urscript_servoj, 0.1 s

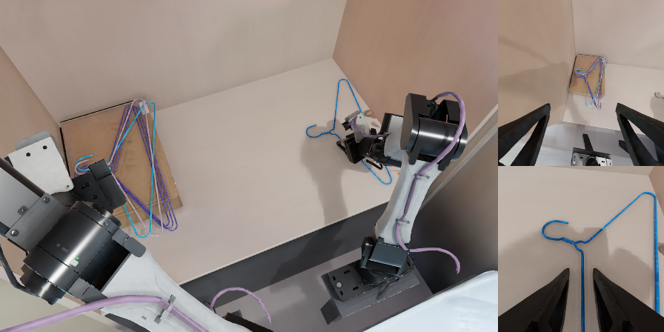R joints -36 120 43 26 -35 -36, 379 -364 13, 75 16 -64, 21 -98 0, 32. L joints 38 65 105 -83 22 19, 218 299 458, 76 11 -64, 15 -99 1, 89. Camera -110 143 945, 47 -19 -86, -37 -93 0
servoj([-0.6242, 2.0922, 0.7446, 0.4560, -0.6072, -0.6214]) # right
rq_move(165) # right
servoj([0.6547, 1.1380, 1.8245, -1.4499, 0.3851, 0.3314]) # left
rq_move(1) # left

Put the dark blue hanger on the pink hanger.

servoj([-0.6233, 2.0920, 0.7455, 0.4276, -0.5990, -0.6205]) # right
rq_move(164) # right
rq_move(0) # left
